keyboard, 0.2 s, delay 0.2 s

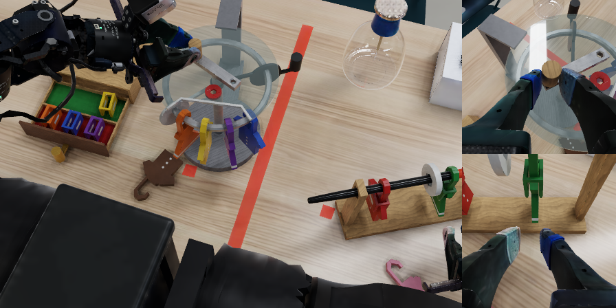R 303 734 258, -18 47 86, 98 1 20, 16. L -51 606 462, 80 51 32, 38 0 -93, 17. Camera 800, 0 89 45, 100 0 0

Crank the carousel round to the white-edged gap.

R> s1 x1 L> a2 x17
